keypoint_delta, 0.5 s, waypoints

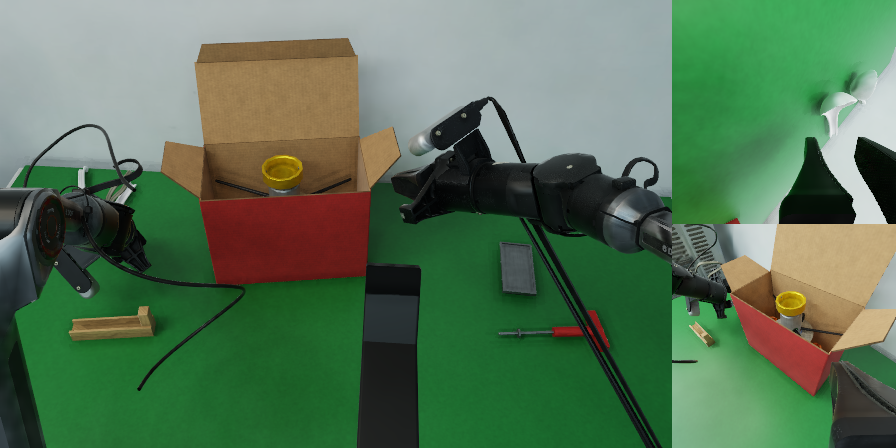R 85 507 585, -64 47 61, 69 -1 73, 0. L -344 689 679, -29 69 66, -60 -67 44, 34. Camera 752, 0 70 71, 100 0 0

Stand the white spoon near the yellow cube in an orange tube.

R500500499501500501501500501 L490505518488500491487494502
